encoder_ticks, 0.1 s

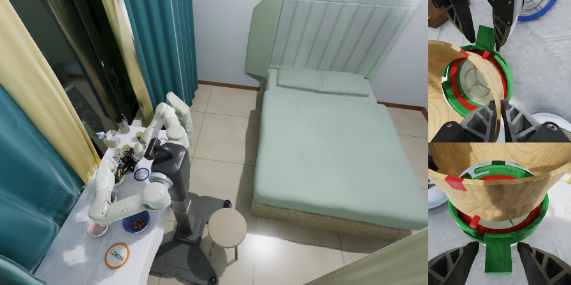R joints -4 -30 -35 -115 86 6 -24, 430 -112 71, 60 43 -68, 58 -82 -1, 45. L joints 9 -63 2 -96 7 31 -66, 449 -23 136, 24 -19 -95, -74 59 -31, 3. Camera -374 658 1519, 10 -62 -78, -99 -16 0
1998,1704,1655,734,3026,2111,1775,45,2153,1330,2065,955,2130,2400,1296,3

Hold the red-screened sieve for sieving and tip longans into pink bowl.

1998,1704,1655,734,3026,2111,1775,45,2156,1324,2067,960,2132,2404,1298,0
